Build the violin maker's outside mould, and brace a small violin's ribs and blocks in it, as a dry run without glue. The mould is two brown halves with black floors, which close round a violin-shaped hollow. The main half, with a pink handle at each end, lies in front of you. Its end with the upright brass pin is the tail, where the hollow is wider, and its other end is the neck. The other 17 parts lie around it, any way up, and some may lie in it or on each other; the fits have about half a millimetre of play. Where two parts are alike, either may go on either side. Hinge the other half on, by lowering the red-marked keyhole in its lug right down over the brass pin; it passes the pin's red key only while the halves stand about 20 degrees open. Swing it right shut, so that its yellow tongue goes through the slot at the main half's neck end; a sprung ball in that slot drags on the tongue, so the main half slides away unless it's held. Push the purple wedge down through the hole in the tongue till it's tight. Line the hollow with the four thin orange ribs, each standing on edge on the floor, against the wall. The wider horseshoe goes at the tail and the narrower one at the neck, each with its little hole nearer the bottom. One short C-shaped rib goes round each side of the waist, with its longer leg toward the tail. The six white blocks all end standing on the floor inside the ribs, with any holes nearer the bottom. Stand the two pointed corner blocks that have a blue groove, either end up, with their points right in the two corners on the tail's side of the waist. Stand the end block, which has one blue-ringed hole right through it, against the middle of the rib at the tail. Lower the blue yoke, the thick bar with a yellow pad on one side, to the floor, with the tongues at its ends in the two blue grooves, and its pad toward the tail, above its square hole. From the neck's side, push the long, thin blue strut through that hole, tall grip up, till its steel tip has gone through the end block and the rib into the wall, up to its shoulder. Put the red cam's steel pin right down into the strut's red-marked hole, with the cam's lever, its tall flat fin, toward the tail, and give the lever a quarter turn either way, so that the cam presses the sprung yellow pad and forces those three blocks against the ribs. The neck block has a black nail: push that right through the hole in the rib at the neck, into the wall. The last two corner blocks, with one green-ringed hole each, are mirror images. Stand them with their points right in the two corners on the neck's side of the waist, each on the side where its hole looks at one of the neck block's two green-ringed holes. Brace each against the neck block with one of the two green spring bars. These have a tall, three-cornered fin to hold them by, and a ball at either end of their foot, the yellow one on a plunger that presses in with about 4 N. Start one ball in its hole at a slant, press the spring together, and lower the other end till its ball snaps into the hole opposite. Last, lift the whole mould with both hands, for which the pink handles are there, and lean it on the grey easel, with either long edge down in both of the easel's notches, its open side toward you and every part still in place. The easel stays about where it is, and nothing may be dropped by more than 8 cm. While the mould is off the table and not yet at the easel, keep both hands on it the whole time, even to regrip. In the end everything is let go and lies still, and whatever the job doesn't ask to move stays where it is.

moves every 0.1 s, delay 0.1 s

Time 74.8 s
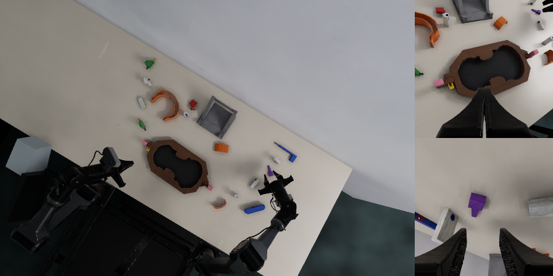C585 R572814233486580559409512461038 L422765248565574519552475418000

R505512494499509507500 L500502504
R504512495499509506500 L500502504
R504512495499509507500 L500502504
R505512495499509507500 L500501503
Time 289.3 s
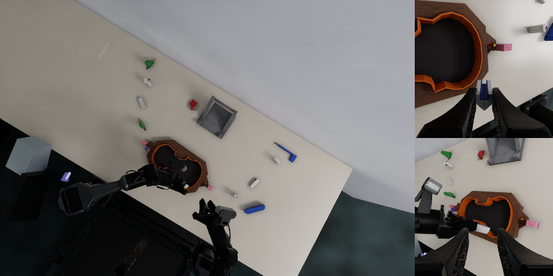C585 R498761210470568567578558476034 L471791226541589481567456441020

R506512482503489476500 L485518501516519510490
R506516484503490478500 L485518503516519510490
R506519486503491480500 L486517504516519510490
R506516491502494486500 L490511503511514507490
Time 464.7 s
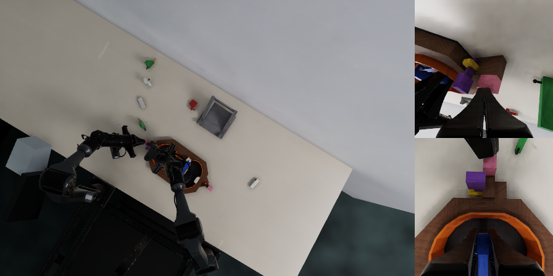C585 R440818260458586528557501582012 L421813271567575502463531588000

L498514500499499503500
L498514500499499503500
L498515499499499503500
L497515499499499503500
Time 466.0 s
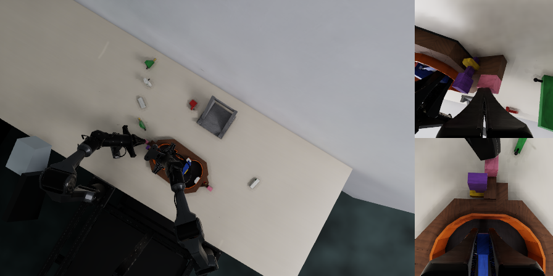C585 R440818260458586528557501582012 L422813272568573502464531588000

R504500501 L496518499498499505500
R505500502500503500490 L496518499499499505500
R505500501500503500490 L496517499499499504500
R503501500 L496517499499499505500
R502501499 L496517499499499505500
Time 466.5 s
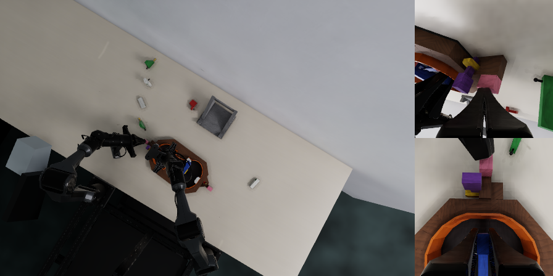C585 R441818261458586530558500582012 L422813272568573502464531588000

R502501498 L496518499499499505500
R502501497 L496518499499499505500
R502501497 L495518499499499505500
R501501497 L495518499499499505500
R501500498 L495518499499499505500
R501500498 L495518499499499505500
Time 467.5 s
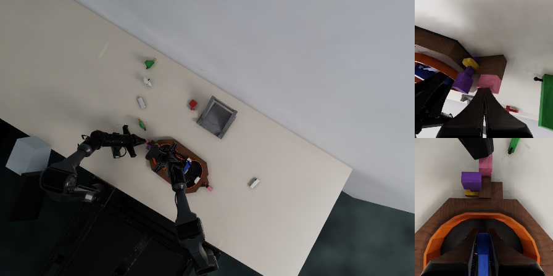C585 R441818261459586530558500581012 L422813272569573503464531588000

R501500498 L495519498499499505500
R501500498 L495519498499499506500
R501500498 L495519498498499506500
L494519498498499506500
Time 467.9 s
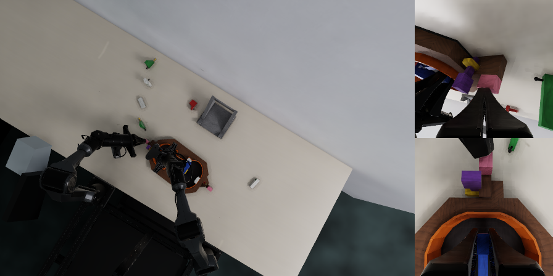C585 R441818261459586530559501581012 L422813272569572503464531588000

L495519498498499506500
L495519498498499506500
L495519498499499506500
L495519498499499506500
L494520498499499506500
L494520498499499506500
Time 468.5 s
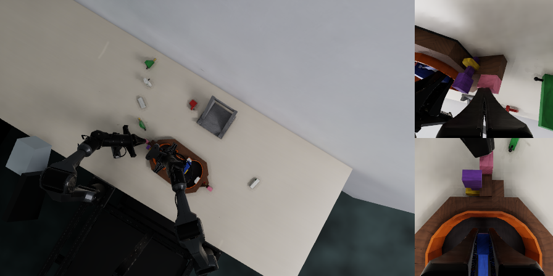C585 R441818261459586530559501581012 L422813272569572503464531588000

L494520498498499506500
L494520498498499506500
L494520498498499506500
R501500500 L494520498499499506500
R502500500500501500490 L494520498499499506500
R503500499 L494520498499499506500
R504500499 L494520498498499506500
R504500499 L494520498498499506500
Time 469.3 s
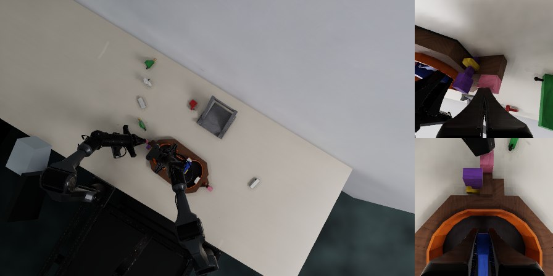C585 R442818260459586529559501581012 L422813272569572503464531588000

R503500500 L494520498498499506500
R503500500 L494520498498499506500
R502499500 L494520498498499506500
R503499499 L494519498499499506500
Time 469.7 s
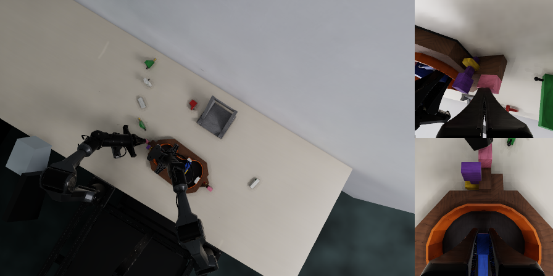C585 R443818259460587529560501580012 L422813272569572503464531588000

R503499498 L494519498498499506500
R505499497 L494519498498499506500
R505499497 L494519498498499506500
R505499497 L494519498498499506500
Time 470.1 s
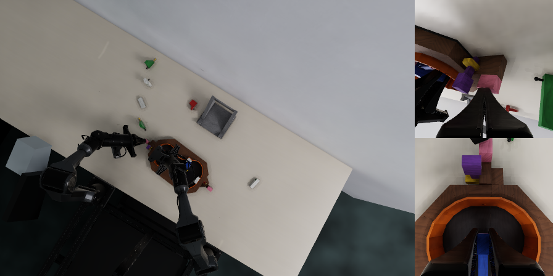C585 R445818258460587529560501580012 L422813272569572503464531588000

R504499498 L494519498498499506500
R503499499 L494519498498499506500
L494519498498499506500
L494519498498499506500
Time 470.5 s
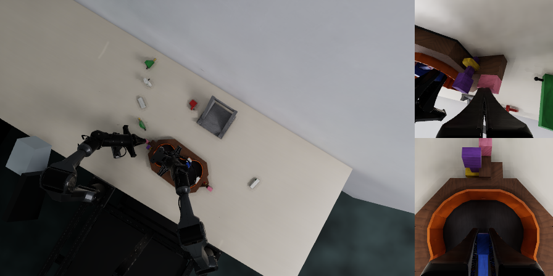C585 R447818257460587529560501580012 L422813272569572503464531588000

R498499501 L494519498498499506500
R498499501 L494519498498499506500
R499499501 L494519498498499506500
L494519498498499506500
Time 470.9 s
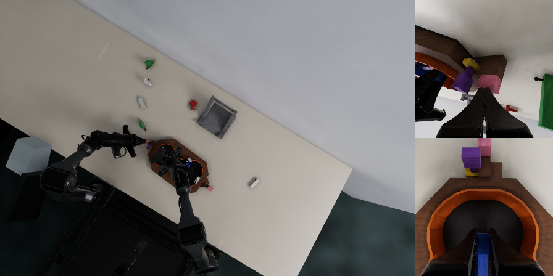C585 R447818257459586530560501580012 L422813272569572503464531588000

L494519498498499506500
L494519498499499506500
L494519498498499506500
L494519498498499506500
L494519498498499506500
L494519498498499506500
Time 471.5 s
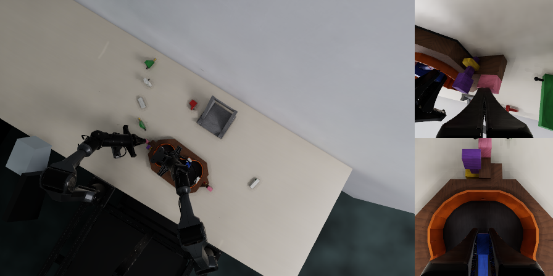C585 R447818257459586530560501580012 L422813272569572503464531588000

L494519498498499506500
L494520498498499506500
R501500499 L494520498498499506500
R502500499 L494520498499499506500
R503500498 L494520498499499506500
R503500498 L494520498498499506500
R503500498 L494520498498499506500
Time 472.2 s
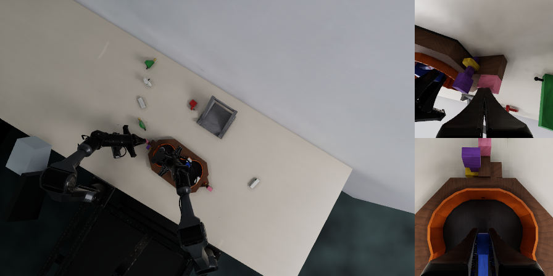C585 R447818257459586530560501580012 L422813272569572503464531588000

R503500498 L494519498498499506500
R503500498 L494519498499499506500
R503500497 L494519498498499506500
R504500497 L494519498498499506500
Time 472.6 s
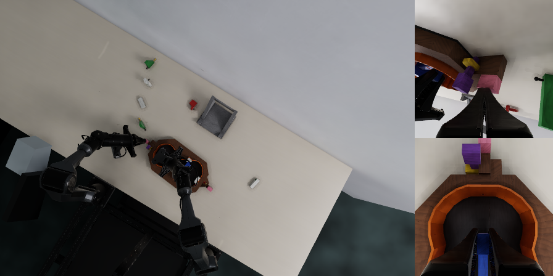C585 R448818256459586530560501580012 L422813272569572503464531588000

R505500496 L494519498498499506500
R507500495 L494519498498499506500
R506500495 L494520498498499506500
R506500495 L494520498498499506500
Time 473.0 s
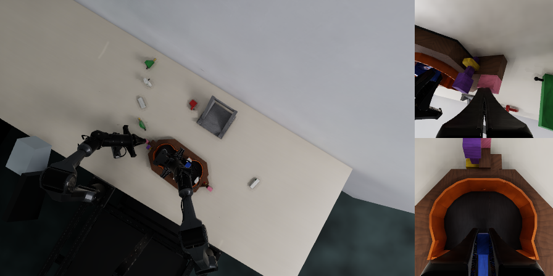C585 R450818254459586530560501580012 L422813272569572503464531588000

R506500496 L494519498499499506500
R506500496 L494519498498499506500
R507500495 L494520498498499506500
R507500495 L494520498498499506500
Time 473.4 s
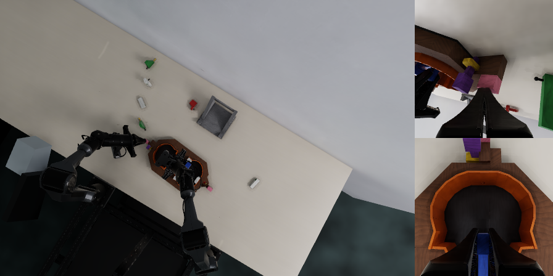C585 R452818253459586530560501580012 L422813272569572503464531588000

R506500495 L494520498498499506500
R506500495 L494519498498499506500
R506501495 L494519498499499506500
R506501495 L494519498498499506500
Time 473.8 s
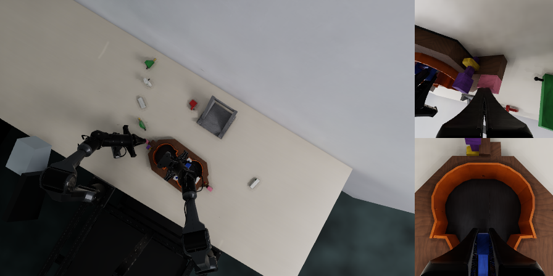C585 R454818252459586530560501580012 L422813272569572503464531588000

R506500495 L494520498498499506500
R507500495 L494520498498499506500
R506500495 L494519498499499506500
R506501496500499499490 L494519498498499506500
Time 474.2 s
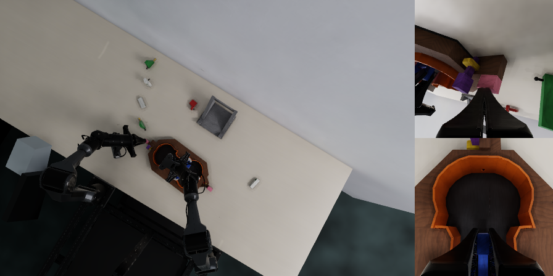C585 R457818250459586530560501580012 L422813272569572503464531588000

R506500496 L494520498498499506500
R504500497 L494520498498499506500
R502500498 L494519498499499506500
L494519498498499506500
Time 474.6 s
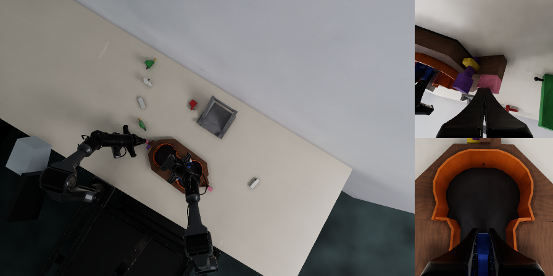C585 R458818249459586530559500580012 L422813272569572503464531588000

L494520498498499506500
L494519498498499506500
L494519498499499506500
L494519498498499506500
L494520498498499506500
L494520498498499506500
L494519498499499506500
R502500499499501500490 L494519498498499506500
R503500499 L494520498498499506500
R504500499 L494520498498499506500
R504501498 L494520498499499506500
R504501498 L494519498499499506500
R505500497 L494520498498499506500
R505500497 L494520498498499506500
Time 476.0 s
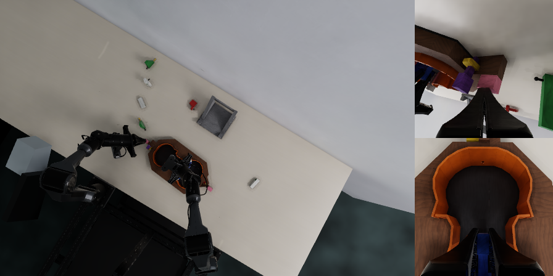C585 R459818248459586530560500580012 L423813272569572503464531588000

R505501497 L494520498498499506500
R505501497 L494520498499499506500
R505500497 L494520498499499506500
R505500497 L494520498498499506500
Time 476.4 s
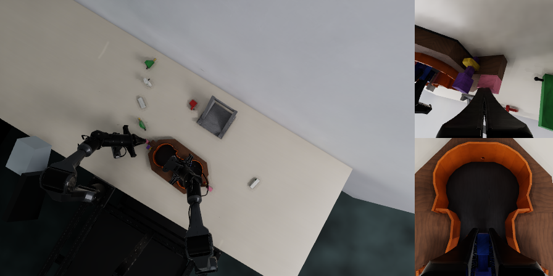C585 R460818247460586530560500580012 L423813272569572503464531588000

R505500497 L494520498498499506500
R506500496 L494520498498499506500
R506500496 L494520498499499506500
R505500497 L494520498499499506500
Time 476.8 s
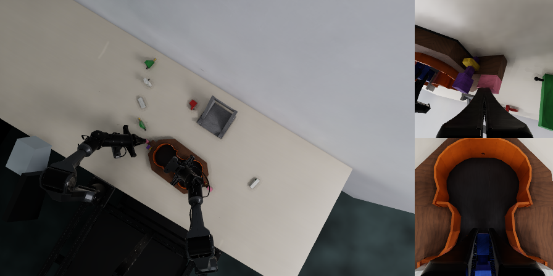C585 R462818246460587530560501580012 L423813272569572503464531588000

R505500497 L494520498498499506500
R505500497 L494520498498499507500
R505500497 L494519498498499507500
R505500497 L494519498498499506500
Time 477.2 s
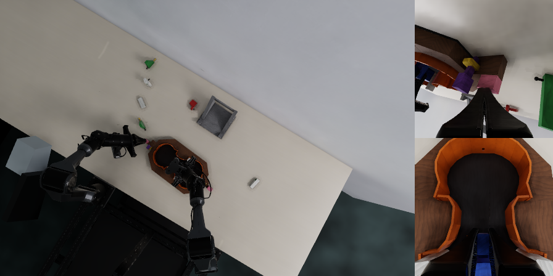C585 R463818245459586530560501580012 L423813272569572503464531588000

R505500497 L494520498499500506500
R504500498 L494520498499500506500
R502500499 L494520498499500507500
R503500499 L494520498499500507500
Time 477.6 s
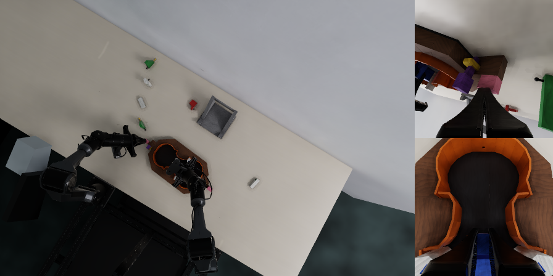C585 R464818244459586530560501580012 L423813272569572503463532587000

R503500499 L494520498499500506500
R503500499 L494520498499500506500
R503500499 L494520498499500507500
R503500499 L494520498499500507500
R502500499 L493520498499500507500
R502500500 L493520498499500507500
L493520499499500506500
L493520499499500506500
R501500500 L493520498499500507500
R500500500 L493520499499499507500
L493520499499499507500
L493520499500500507500
R500501500500500500519 L493520499500500507500
R500501500500500500519 L493520499500500507500
R500501499500500500515 L493520499499499507500
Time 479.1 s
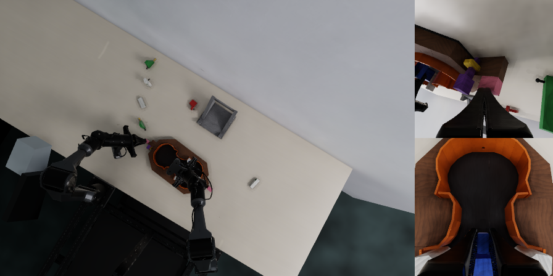C585 R465818244459586530560501580021 L423813272569572502464532587000

R498502499 L493520499499499507500
R496502499 L493520499500499507500
R496502499 L493520499500500507500
R496502499 L493520499500500507500
R497500498 L493520499499499507500
R498498497 L493520499499499507500
R501493495 L493520499499500507500
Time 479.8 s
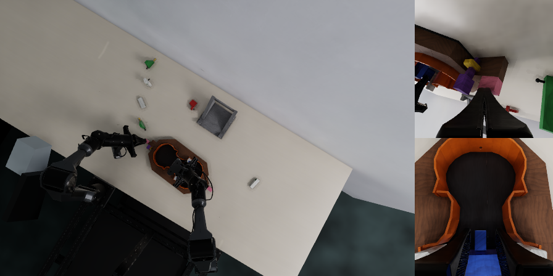C585 R465817244459586531561500579029 L423813272569572502464532587000

R503490494 L493520499500500507500
R505485491 L493520499500500507500
R506483489 L493520499500500507500
R504485489 L493520499499499507500
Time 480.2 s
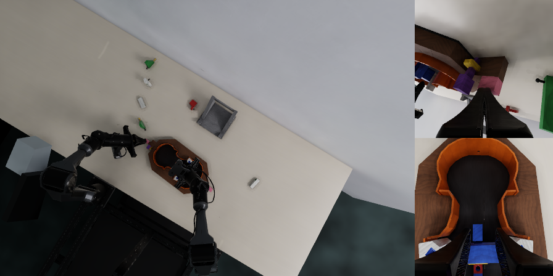C585 R467813244460586533561499579029 L423813272569572502464532587000

R503489491 L493520499499499507500
R500495493 L493517499499499507500
R498500495 L493515499500500507500
R496503496 L493511499499500507500
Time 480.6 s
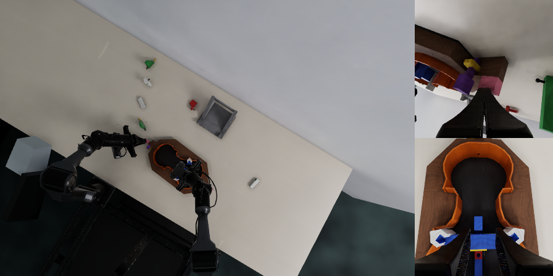C585 R470807242460585533561498579029 L423813272569572502463533587000

R496504497 L494506499499500507500
R496503497 L495500500500500506500
R496503497 L496494503501499504500
R496503497 L499488505502499502500
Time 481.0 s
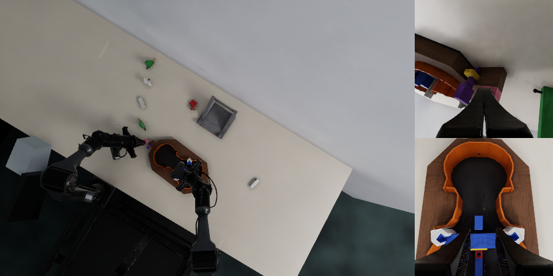C585 R470807242460586532561499579029 L421816270565576500461533586000

R496503497 L503484505
R496503497 L504485505503501499500
R496503497 L504485503503502499500
R496503498 L505484502503502499500
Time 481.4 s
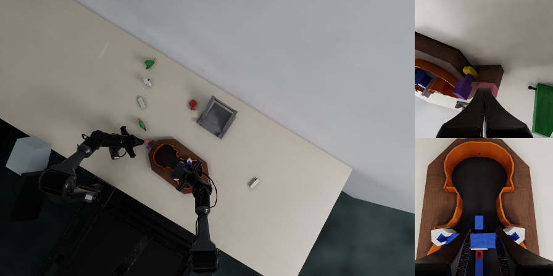C585 R470807241460586532561499579029 L420814271563578501459532585000

R496503498 L505483502502502498500
R497502499 L506483502502502498500
R497502499 L505486502502502498500
R497502499 L505489502502501498500
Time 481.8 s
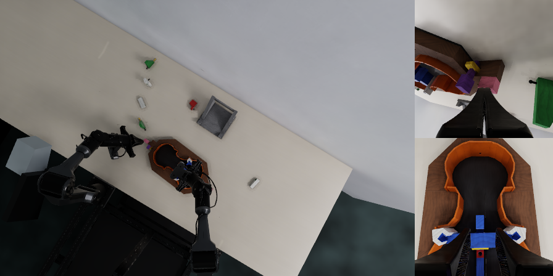C585 R470807241459586532561499579029 L420811271563578501459532586000

R497502499 L505491502502502498500
R497502499 L505491502502502498500
R497502499 L505491502502502498500
R498502500 L504491502502501498500
R498502500 L505491502502501498500
R499502500 L504492502
R499502500 L504492502
R499502500 L504492502
R499502500 L504492502
R500502500 L504492502
R499502500 L504493502
R500502500 L503495501
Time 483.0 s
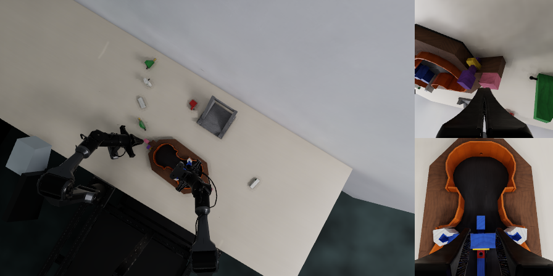C585 R470807241459586531561500580029 L420810271563577502460531586000

R500502500 L502497500
R499502500 L502498500
R499502500 L502499500
hold
R500502500
R500502500
R504494498500502500500 L501494503504506502500
R509485497500505501500 L501489506507511503500
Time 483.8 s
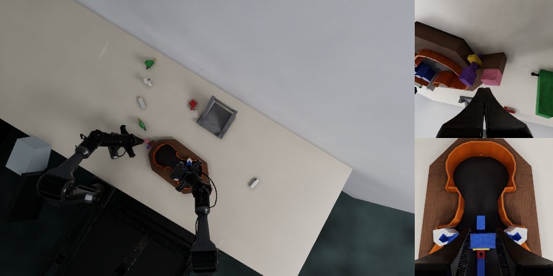C585 R470808241459586531561500580029 L421809272564577502461530587000

R516474493500510503500 L502489508510515504500
R522465491501514504500 L502493507511517505500
R521471492501513504500 L501497504509514505500
R521471490501514504500 L501499504509514505500
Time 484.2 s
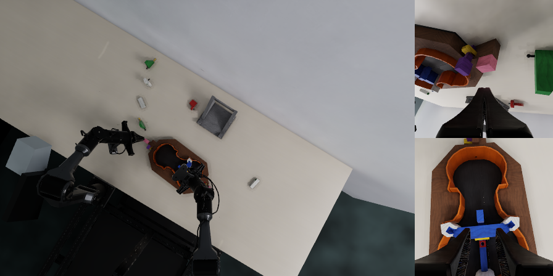C585 R473800239460585535568502573029 L422805275562579501473520594000

R523470487500515505500 L502500505509514506500
R522471487500514505500 L502500506508514505500
R523470485501516505500 L502501507509515506526
R524469482501517506500 L502503508509516506526
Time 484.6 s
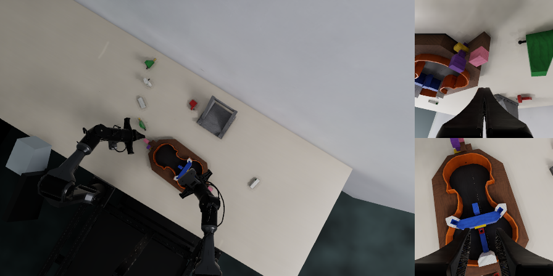C585 R480791234462583541578506562029 L423803277559581501486509599004

R521474484501515505500 L502504507508513506519
R522474482501516505500 L502504508509514506500
R522473479501518506500 L503503509510516506500
R519478482501515505500 L502504508508514506500
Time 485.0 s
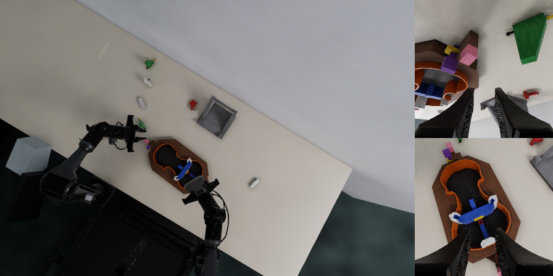C585 R485784229464581547586509550029 L424802279555583501498501600026

R518478479501516506500 L503504509509514506500
R519477476501518506500 L504504510510516507500
R516482480501515505500 L503504508508513505500
R516482478501516506500 L503504510510514506500
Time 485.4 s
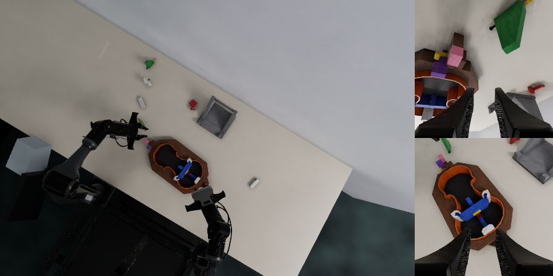C585 R492775221469578554594516531029 L426802283550586502516489598026

R516482474502518506500 L504504512511516506500
R517482468502521508500 L507504515513519507500
R517482466502522508500 L508503516514520508500
R515488468502521508500 L508504516515520508500
